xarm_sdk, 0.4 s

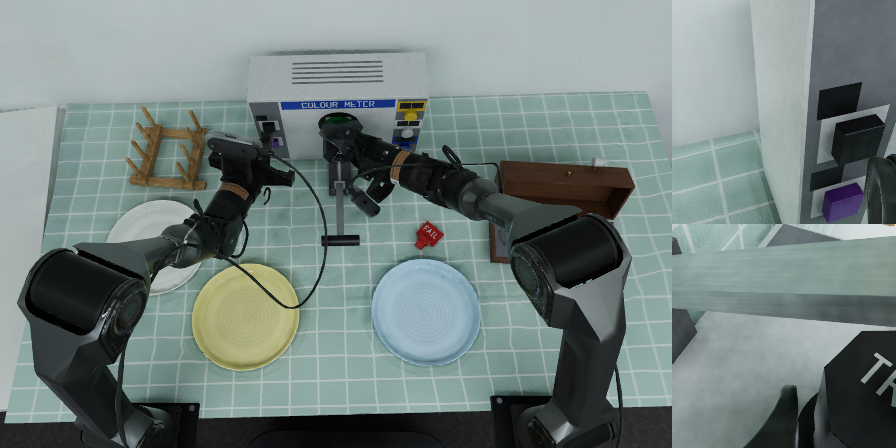R 458 7 122, 56 76 -34, -2 42 91, 71. L 461 128 124, 91 -28 -30, -29 -96 0, 0. Camera 3 -5 858, 38 2 -92, 0 -100 -2
right.set_servo_cartesian([458.4, 7.5, 122.4, 110.3, 14.2, 148.8])
right.set_gripper_position(605)
left.set_servo_cartesian([461.3, 127.7, 124.5, 179.7, -72.3, -16.6])
left.set_gripper_position(0)

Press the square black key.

right.set_gripper_position(609)
left.set_servo_cartesian([468.7, 129.9, 125.1, 180.5, -72.5, -17.3])
